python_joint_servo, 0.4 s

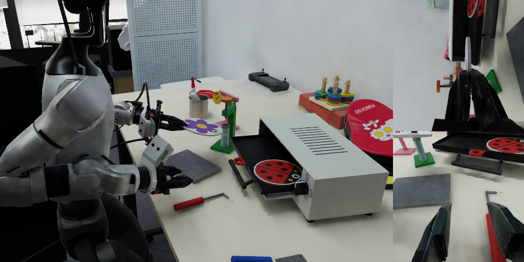R joints 45 -5 18 -49 -7 14 15, 193 -91 64, 90 32 -31, 32 -95 -4, 41. L joints 15 38 -31 -50 71 20 -18, 245 68 115, 87 -45 -19, -21 1 -98, 4. Camera -17 -776 510, 30 85 -42, 94 -33 0
right.servo_j([0.786, -0.085, 0.318, -0.860, -0.125, 0.252, 0.253])
right.gripper.move(0.041)
left.servo_j([0.260, 0.669, -0.543, -0.869, 1.239, 0.348, -0.313])
left.gripper.move(0.004)

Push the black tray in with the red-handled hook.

right.servo_j([1.055, -0.123, 0.218, -0.922, -0.070, 0.154, 0.252])
right.gripper.move(0.040)
left.servo_j([-0.174, 0.587, -0.530, -0.659, 0.989, 0.301, -0.571])
left.gripper.move(0.000)
